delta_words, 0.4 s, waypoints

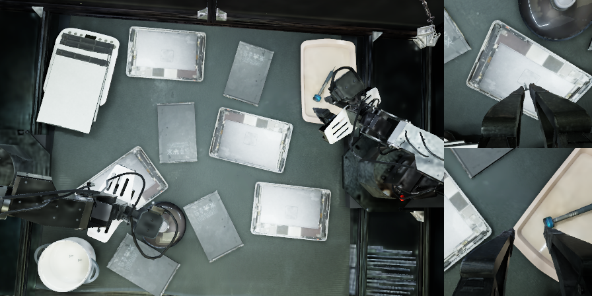R 286 748 156, -36 82 44, 77 0 64, 31. L -178 743 -60, 11 99 1, -37 4 -93, 4. Camera 840, 6 100 7, 100 -6 0

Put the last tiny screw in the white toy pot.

R right 0 tipaway 0 close 1 L left 104 up 9 near 128 tipaway 1 cw 13 tipleft 6 close 4
